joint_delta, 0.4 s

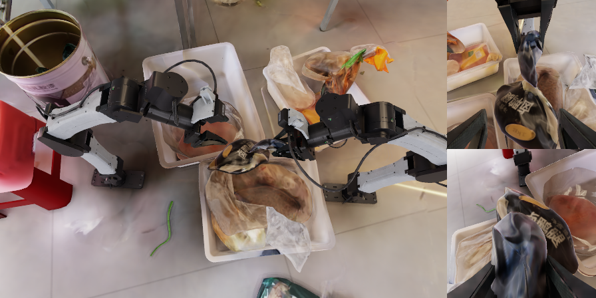R joints 83 76 98 -61 -10 5, 14 -103 369, -8 79 -61, 98 -4 -18, 41. L joints -84 88 116 -59 4 2, 28 45 421, 1 -86 -51, -100 -2 2, 63. Camera -282 28 1020, 39 2 -92, 6 -100 1

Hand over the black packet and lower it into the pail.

R500500500500500500459 L500517515503515517501
